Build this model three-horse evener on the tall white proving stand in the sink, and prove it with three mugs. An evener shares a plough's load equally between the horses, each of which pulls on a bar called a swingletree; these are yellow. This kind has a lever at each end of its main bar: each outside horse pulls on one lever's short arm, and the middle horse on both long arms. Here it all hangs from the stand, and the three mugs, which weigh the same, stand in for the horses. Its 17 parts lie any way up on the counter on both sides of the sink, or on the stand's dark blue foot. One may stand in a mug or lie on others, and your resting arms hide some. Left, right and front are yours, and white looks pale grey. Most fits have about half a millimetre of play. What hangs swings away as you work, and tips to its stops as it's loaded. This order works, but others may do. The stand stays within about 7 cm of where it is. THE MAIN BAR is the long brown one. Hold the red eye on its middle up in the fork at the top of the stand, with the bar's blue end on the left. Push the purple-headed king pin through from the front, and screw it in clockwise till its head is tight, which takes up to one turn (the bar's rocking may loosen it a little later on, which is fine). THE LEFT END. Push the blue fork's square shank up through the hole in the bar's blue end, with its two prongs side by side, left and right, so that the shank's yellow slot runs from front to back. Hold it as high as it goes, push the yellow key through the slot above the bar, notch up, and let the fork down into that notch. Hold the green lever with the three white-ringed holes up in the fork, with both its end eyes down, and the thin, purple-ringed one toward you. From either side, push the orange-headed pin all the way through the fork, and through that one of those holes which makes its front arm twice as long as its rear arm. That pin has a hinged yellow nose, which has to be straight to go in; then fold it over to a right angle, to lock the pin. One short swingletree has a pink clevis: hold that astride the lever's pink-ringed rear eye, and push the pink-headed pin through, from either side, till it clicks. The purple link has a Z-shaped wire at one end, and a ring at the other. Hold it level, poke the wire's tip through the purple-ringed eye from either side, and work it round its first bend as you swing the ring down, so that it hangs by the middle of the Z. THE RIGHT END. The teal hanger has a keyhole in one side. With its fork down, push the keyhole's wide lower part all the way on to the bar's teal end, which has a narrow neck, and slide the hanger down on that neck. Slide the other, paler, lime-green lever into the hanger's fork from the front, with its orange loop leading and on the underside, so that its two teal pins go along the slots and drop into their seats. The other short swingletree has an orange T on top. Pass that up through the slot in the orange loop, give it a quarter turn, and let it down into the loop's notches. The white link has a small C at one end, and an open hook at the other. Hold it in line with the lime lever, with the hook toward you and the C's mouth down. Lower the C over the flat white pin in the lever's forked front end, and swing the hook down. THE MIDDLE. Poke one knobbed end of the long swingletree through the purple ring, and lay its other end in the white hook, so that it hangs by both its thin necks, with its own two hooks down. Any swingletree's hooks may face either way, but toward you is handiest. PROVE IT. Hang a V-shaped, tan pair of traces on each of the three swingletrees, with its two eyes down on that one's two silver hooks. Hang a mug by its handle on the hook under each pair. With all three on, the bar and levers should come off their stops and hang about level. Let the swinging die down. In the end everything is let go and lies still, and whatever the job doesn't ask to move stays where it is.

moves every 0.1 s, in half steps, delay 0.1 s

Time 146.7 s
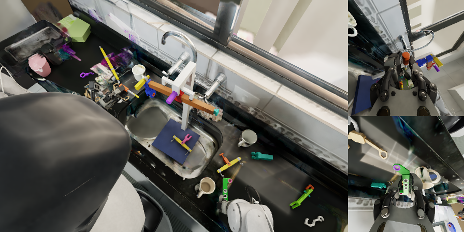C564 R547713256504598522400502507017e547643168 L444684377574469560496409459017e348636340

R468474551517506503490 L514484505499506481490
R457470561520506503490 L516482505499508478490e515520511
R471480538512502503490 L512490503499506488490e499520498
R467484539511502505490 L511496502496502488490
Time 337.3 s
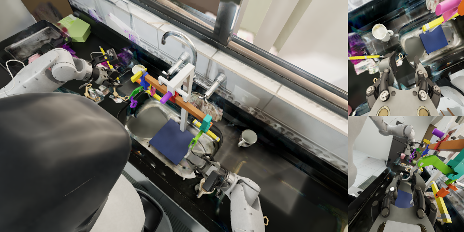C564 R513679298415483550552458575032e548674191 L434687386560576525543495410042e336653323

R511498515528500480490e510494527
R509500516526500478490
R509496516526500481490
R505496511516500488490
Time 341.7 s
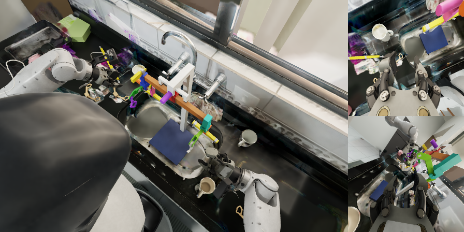C564 R525678296412488546540430559045e551671196 L434687386560576525543495410042e336653323

hold
hold
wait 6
R508510477490508510500 L493514507492486503500
R518522453482518520500 L485528516486472508500
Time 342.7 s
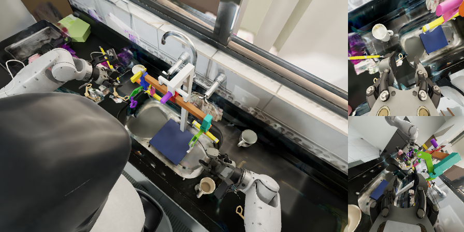C564 R526678295413487547542431559045e551671195 L434688387560576525545495411042e336652324

R523534436475522523493 L481536518483470510500
R522534435474520522493 L481536518484470509500
R522532435474520522490 L480536520484470509500
R523532436475522523494 L480536520483470510500
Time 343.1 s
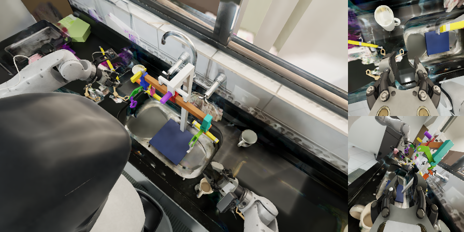C564 R530683284423482561561449561038e549665181 L430695390549582528564488424042e337646327

R520536436474522522492 L478534521483470510495
R521536438472520520494 L478536521485470511495
R522532442471520518492 L476536522485470511494
R524530448472522516494 L474538522484470512500
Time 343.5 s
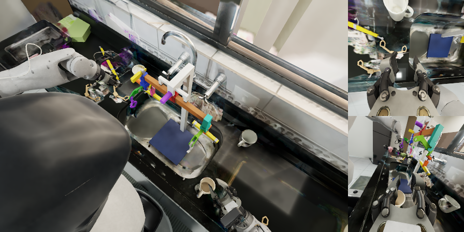C564 R535689273437483576577470557028e547654170 L427701393538588527580483443037e341632333

R523528454469522512500 L472540523482470513500e551426532
R524526458468522511500 L475540520482470513500
R526522464470522507500 L476538522484468512500
R527522468469522505500 L478538521485470511500
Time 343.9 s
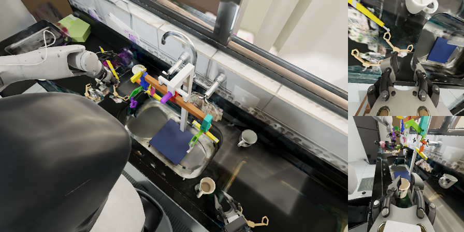C564 R541693265452494588587488547024e545640165 L422709397526594523592483465035e350617339

R527518473468522503500 L478538521485470511495
R527518473467522502500 L478536521483470510495
R527516473467522502500 L478536521483470510495
R528516474467522502500 L478536521483468510500
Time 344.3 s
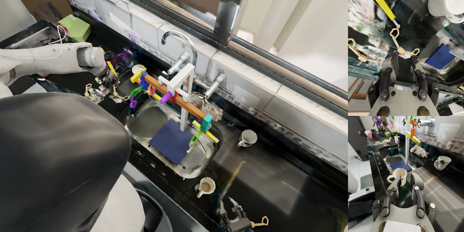C564 R547697260467514593594500533024e542627164 L418716400515598516598486489031e360615345

R528516474467522502500 L480538520484468509500
R528516474468522503500 L481538521484470509500
R526516474468522503500 L480538520483470510495
R527516476468522501500 L480536520484468512495
